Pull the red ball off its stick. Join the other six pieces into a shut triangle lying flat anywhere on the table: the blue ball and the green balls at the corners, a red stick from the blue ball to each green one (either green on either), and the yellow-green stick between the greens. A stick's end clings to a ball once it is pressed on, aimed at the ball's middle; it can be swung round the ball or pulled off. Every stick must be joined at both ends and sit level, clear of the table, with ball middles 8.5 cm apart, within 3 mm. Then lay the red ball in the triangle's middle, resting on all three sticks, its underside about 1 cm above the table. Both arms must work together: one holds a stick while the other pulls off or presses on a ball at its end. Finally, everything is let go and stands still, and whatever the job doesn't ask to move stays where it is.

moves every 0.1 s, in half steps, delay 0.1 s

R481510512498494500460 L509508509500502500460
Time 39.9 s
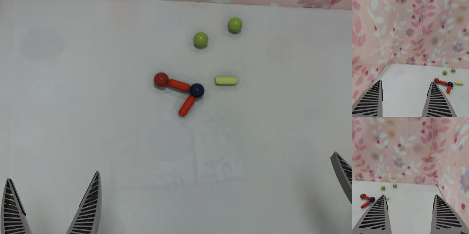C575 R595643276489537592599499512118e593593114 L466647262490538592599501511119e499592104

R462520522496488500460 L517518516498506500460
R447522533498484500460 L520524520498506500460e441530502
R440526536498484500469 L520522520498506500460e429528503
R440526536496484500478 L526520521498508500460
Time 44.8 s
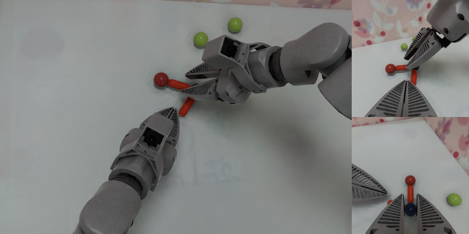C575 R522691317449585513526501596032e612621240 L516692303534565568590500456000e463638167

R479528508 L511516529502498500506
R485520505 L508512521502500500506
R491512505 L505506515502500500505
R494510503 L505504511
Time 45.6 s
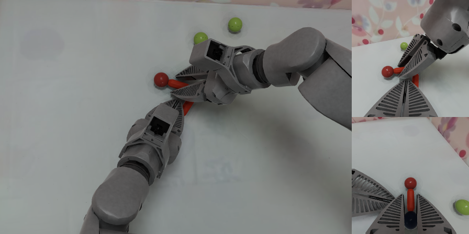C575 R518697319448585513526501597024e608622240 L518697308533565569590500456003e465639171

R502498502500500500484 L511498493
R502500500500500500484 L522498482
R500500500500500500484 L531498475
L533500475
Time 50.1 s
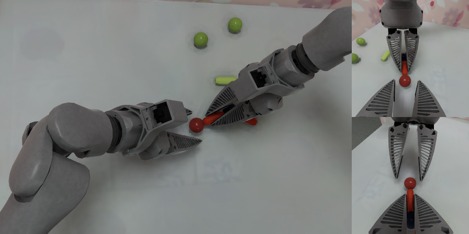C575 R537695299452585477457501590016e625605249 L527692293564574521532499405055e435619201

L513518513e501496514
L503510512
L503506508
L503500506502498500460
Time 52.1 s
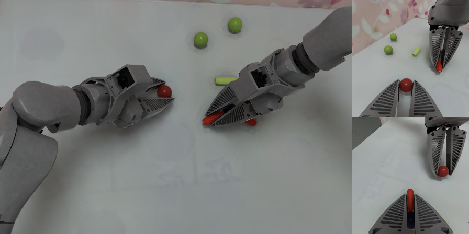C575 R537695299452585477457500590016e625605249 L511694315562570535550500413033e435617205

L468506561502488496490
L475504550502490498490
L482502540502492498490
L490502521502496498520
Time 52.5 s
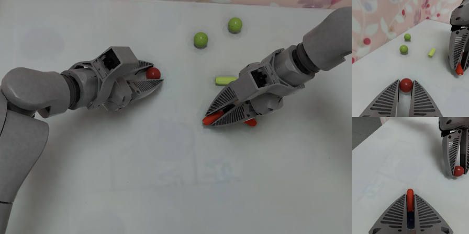C575 R537695299452585477457500590016e625605249 L505696325560569540556500417033e437617209

L495500510502498500520
L500498504500498500519
hold
hold
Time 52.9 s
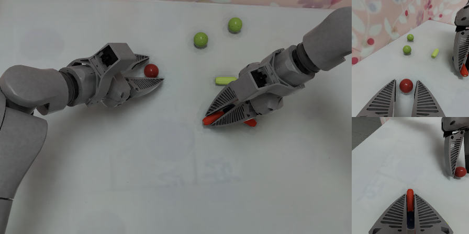C575 R537695299452585477457500590016e625605249 L504696327560569541557500418051e437617210

hold
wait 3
L496478500
L494456497
L511446507502494498500
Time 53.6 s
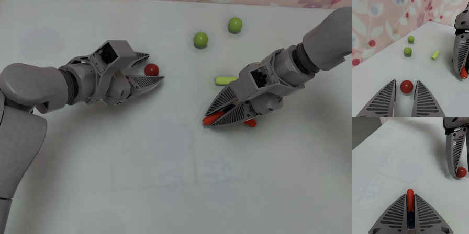C575 R537695299452585477457500590016e625605249 L504693327560568542557500418052e437617210

L530444517502488496500
L552476523502484496505
L561506530503482494505
L564520528503484494500
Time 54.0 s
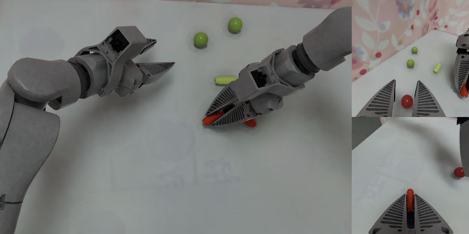C575 R537695299452585477457500590016e625605249 L510684332557566549565501424054e440619210

L543516516500490498500
L533516513500490498500
L528514517502490498500
L529516513500492498500
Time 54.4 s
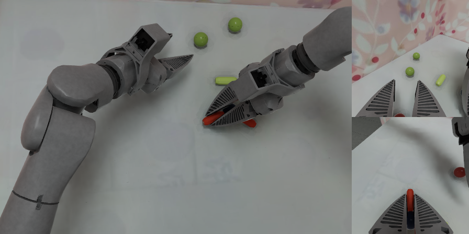C575 R537695299452585477457500590016e625605249 L519686337554563556572500430055e447624211

L521514510500492500500
L517512508500494500500
L516512504
L512512503500496500500
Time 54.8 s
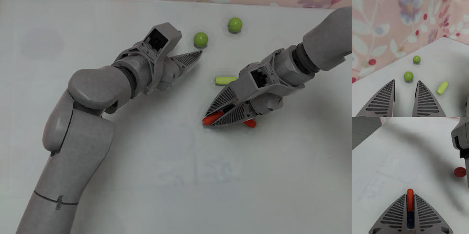C575 R537695299452585477457500590016e625605249 L524687340552562558575500434055e452627211

L507508507e519510496
L508508503
L510508501500498500500
L508508503
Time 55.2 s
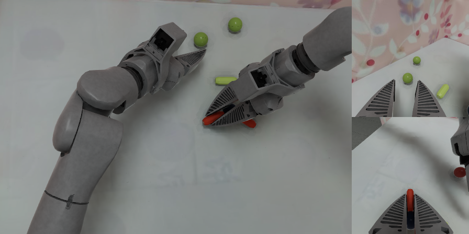C575 R537695299452585477457500590016e625605249 L526688341551562560576500435055e455628211

L506508503500498500500
L502508502
L500506500
L498506500
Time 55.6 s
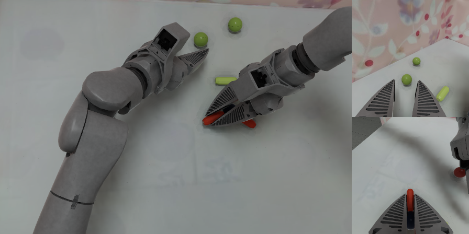C575 R537695299452585477457500590016e625605249 L527688342551561560577499436055e456628211

L498504500
L496504500
L498504498
L498504498
hold
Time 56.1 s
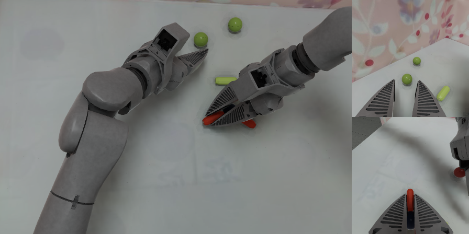C575 R537695299452585477457500590016e625605249 L527689342551561561577500436055e456629211

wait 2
L509514511
L518526522
L523522530
L523518532
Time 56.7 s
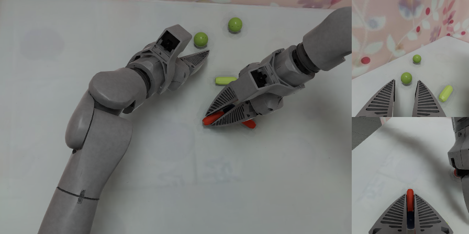C575 R537695299452585477457500590016e625605249 L529694343550562560577500436056e458628213

L520512526
L514506521
L509500515
L507498513
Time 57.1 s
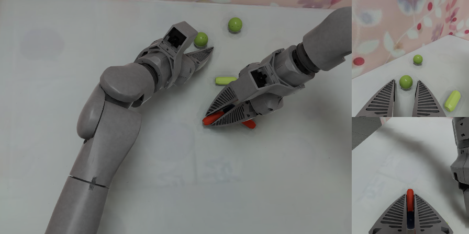C575 R537695299452585477457500590016e625605249 L532697347550562560577500436056e461627218

L505492509502500500460
L503488506502500500460
L504488504500500500464
L502492504500498500468
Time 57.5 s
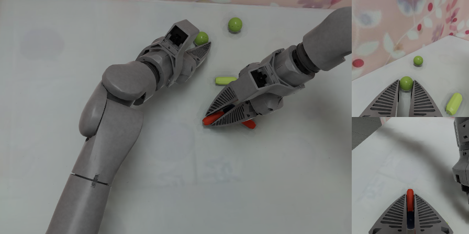C575 R537695299452585477457500590016e625605249 L532697348550562560577500436033e462627218

L498472498502500500468
L493452491502500500468
L481444466498506502490
L477442446496514504490
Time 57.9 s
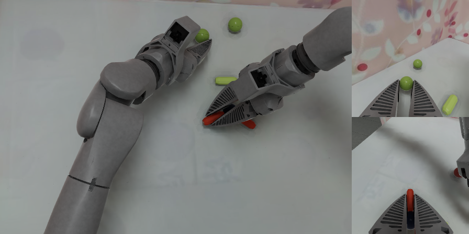C575 R538695299452585477457500590016e625605249 L531691346550562560576501436033e460627217

L474462435493522505490
L481484430491526507490
L485494450493520507490
L487490452495520508490
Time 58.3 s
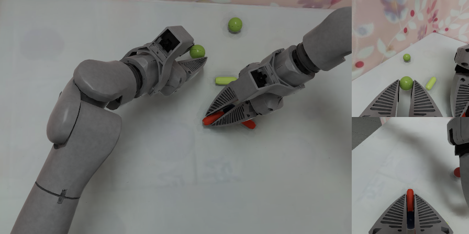C575 R538695299452585477457500590016e625605249 L528686333556567549566500425033e450623214

L490492437493526507490
L488492455495520506490
L488492457497520508490
L492492439497528510490
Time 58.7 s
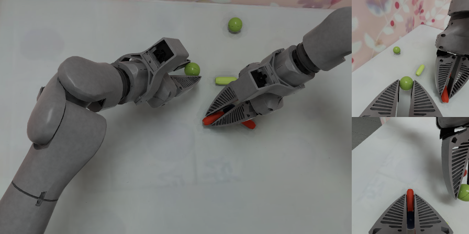C575 R538695299452585477457500590016e625605249 L525686322559572537554500416033e443619215

L490490457497520506490
L486492458497520508490
L492494439497528510490
L488490459499520508490
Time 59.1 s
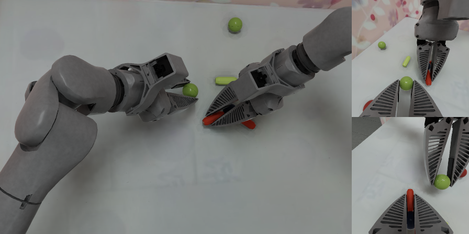C575 R538695299452585477457500590016e625605249 L524686310560577524538499408033e437614215

L490498461501522508490
L497504449499530508490
L497500470499520506490e478460516
L501508486502518504490e486462525
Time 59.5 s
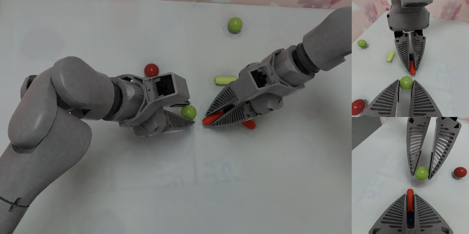C575 R538695299452585477457500590016e625605249 L523688299559580512521499402033e434609216

L503510490504522502490
L507510489502522500490
L509510491500518500490
L512508497502514500490e503476528
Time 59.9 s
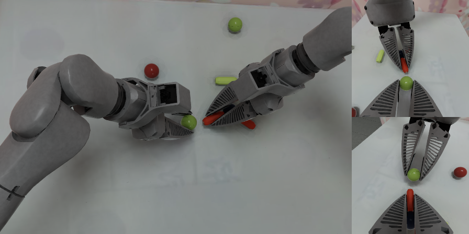C575 R538695299452585477457500590016e625605249 L524692295558581504507499400033e433604220

L512506501502512500490e499472528
L501498512502508498490
L503496508502506498490
L510500497500506498490
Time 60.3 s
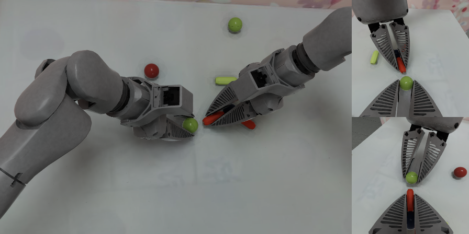C575 R538695299452585477457500590016e625605249 L525694294558581500499500400033e434601224

L510502497500508498490e502480520
L508504499500508500490e502476524
L501492514
L503490510
